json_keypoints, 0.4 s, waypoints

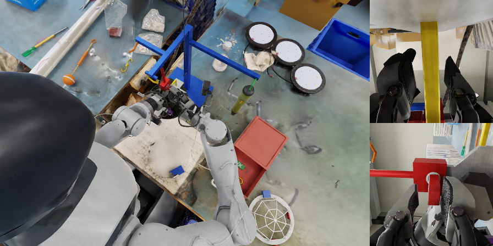R 454 35 315, 22 98 1, 4 0 -100, 27. L 458 73 249, 87 3 -49, -4 100 0, 30. Camera 190 -218 992, 25 18 -95, 58 -81 0
{"right": {"points": [427.6, -82.6, 313.4, 452.6, 34.5, 338.2, 454.6, 34.6, 291.5]}, "left": {"points": [353.7, 69.0, 307.9, 457.1, 97.6, 248.6, 459.0, 47.6, 248.8]}}

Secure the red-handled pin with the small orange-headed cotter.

{"right": {"points": [426.7, -88.0, 313.3, 452.3, 29.2, 337.4, 453.9, 28.9, 289.4]}, "left": {"points": [348.8, 70.4, 308.1, 452.0, 99.3, 248.6, 453.8, 48.9, 248.5]}}
